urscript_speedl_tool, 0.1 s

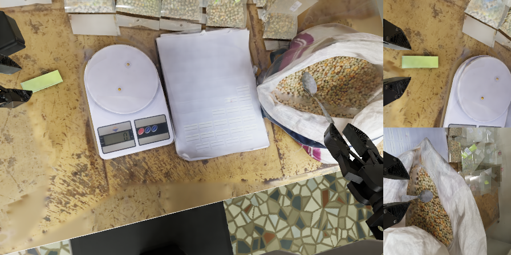R 469 549 87, -2 61 79, 100 -1 3, 37. L -149 648 168, 37 91 19, 44 1 -90, 46. Camera 712, 27 95 14, 96 -27 0

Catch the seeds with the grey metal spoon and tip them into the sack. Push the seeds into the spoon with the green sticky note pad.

speedl(in_tool([0.000, 0.000, 0.000, 0.00, 0.00, 0.00]), a=5) # right
rq_move(171) # right
speedl(in_tool([-0.006, -0.002, 0.010, 0.00, -0.03, 0.00]), a=5) # left
rq_move(149) # left
